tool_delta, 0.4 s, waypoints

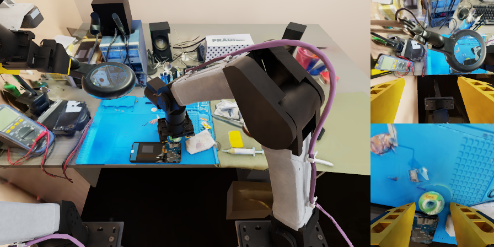R -32 544 375, -2 98 18, 98 -1 22, 58. L -308 244 339, -1 89 46, 100 1 -1, 93. Camera 560, 0 78 62, 100 0 0

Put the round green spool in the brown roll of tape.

R500500502501501500494 L500500500
